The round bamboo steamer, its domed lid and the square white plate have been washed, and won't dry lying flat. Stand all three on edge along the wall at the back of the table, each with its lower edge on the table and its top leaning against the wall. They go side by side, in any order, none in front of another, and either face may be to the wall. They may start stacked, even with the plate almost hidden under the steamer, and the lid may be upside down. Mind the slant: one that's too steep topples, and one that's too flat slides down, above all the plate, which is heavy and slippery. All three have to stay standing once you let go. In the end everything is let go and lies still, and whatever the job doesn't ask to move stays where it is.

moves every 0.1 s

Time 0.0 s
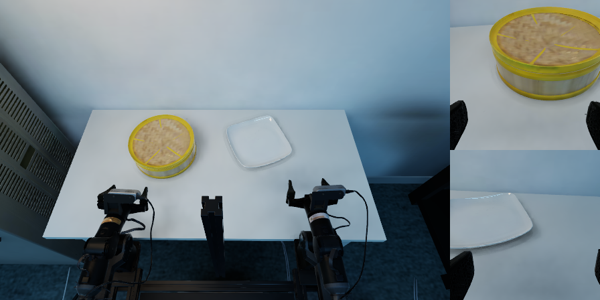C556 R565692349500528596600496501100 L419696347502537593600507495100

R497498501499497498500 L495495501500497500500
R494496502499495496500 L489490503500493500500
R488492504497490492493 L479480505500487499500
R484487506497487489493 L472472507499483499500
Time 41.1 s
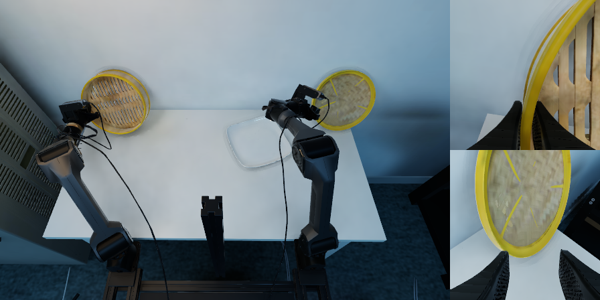C556 R585688425576547545560477423041 L354699443495522598599488507009

L501498500
L500498500
L500498500
L500498500
L500498500
L500498500
R498502496501500503500 L500498500501500500514
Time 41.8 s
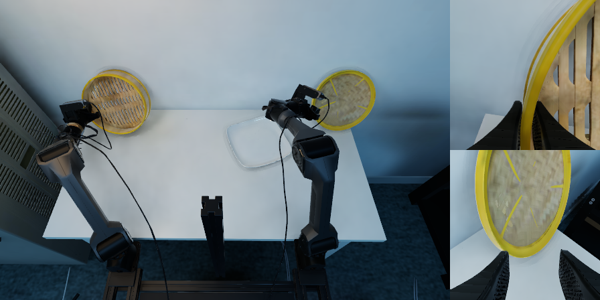C556 R585688424576547545560477423041 L355699443496521598599488507009

R495504493502500507500
R489510484503499514500 L499499500500500501528
R483514478504498520500 L497509498497499503518
R479517473505498524500 L497513491495499503513
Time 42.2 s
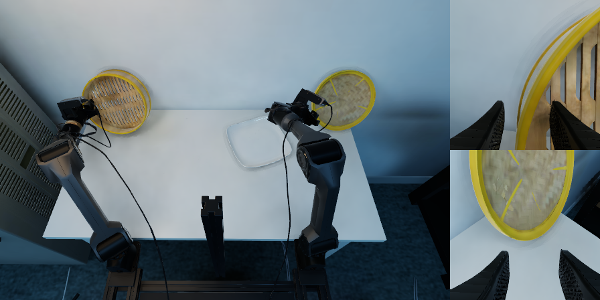C556 R582690418568556547563488423041 L355694444497517599599485505038

R477518472505498526500 L497512484495499503505
R477518472505498525500 L497507471496499502500
R477517473505498525500 L497502460496499502500
R482513481504499519500 L498500466497500502500
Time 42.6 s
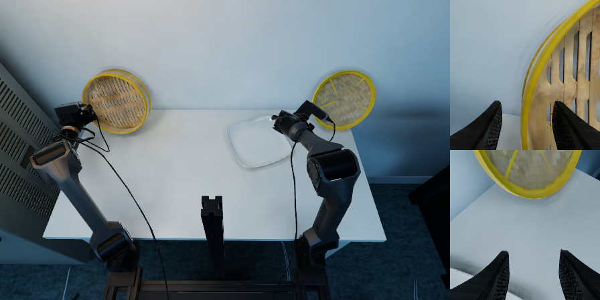C556 R574695409550570551565509424041 L355694436496520598599486507042

R485512483504500517496 L500497465495501502500
R486512483504500516500 L501496463492501502500
R486512481504500517500 L502495459490501501500
R483513479504500519500 L500495456488501501500
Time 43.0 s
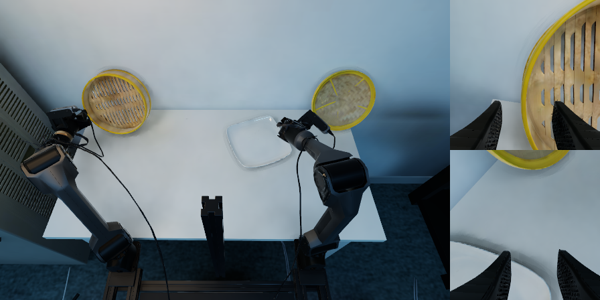C556 R570699402538575554562522425038 L355689424497524597599488507042

R481513477505499521500 L499497455486500500500
R484511482504499518500 L498502464488499500500
R481512480504500519500 L498506476491499500500
R478514476505500522500 L498509485493499500500
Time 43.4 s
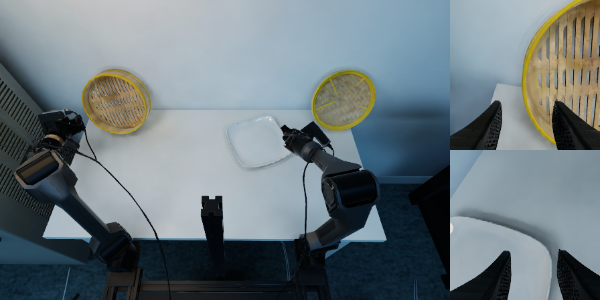C556 R565703394522579557557537427038 L355685415497532595599488507042

R474516471506500525495 L498510490494499500500
R473517471506500526495 L498510493495499500500
R471517473506500527500 L497510495496499501500
R471516476507500526500 L497510495497499501500
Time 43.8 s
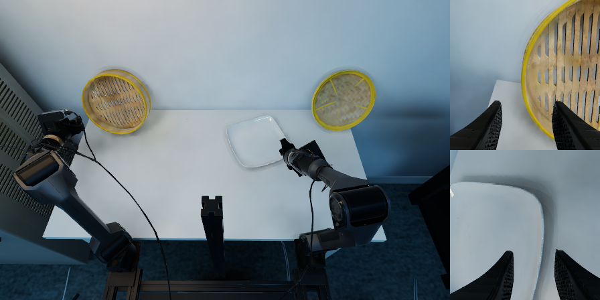C556 R556709383500579561544555429034 L356685414498534594599488507042

R479510485506500519500 L497510495497499501500
R481509493505500515500 L497510496497499501500
R481510498504501514500 L497508497
R481512499504501514500 L498506498
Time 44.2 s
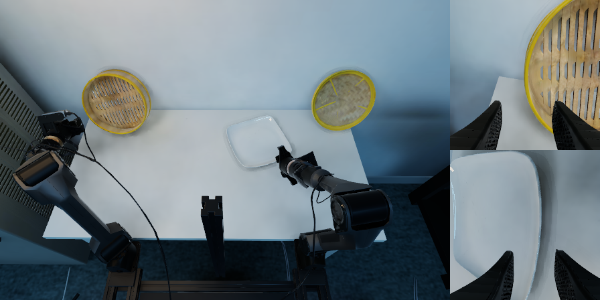C556 R550712380486575564533565432034 L355687413496535594599488508042

R485513499503501511500 L500505499
R488511502502500508500 L500503499
R491509505502500506500
R492509506501500504500
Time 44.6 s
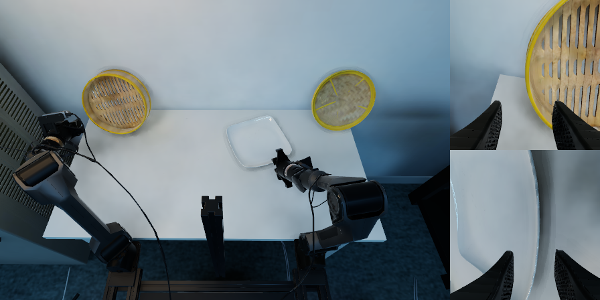C556 R547716380480572566527569433034 L355687412496536593599489508042

R493509505501500504500
R494509505501500503500
R494508505501500503500
R495506504
